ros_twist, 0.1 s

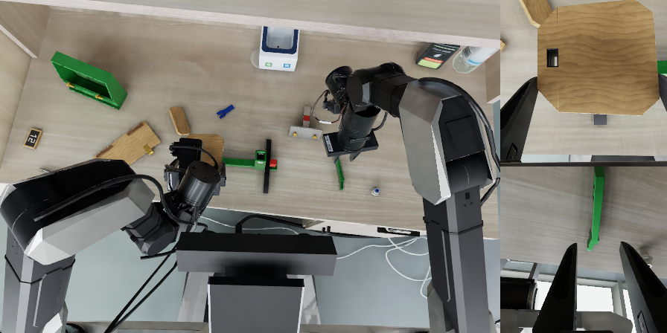R 359 -208 62, -25 -5 -97, 18 -98 0, 33. L 333 111 89, 71 -4 -71, -7 -100 -1, 92. Camera 152 -2 830, 23 0 -97, 2 -100 0

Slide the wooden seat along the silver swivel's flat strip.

right_twist: {linear: {x: 0.000, y: 0.000, z: 0.000}, angular: {x: 0.00, y: 0.00, z: 0.00}}
right_gripper: {position: 0.033}
left_twist: {linear: {x: -0.001, y: -0.003, z: 0.000}, angular: {x: 0.00, y: 0.00, z: 0.00}}
left_gripper: {position: 0.106}
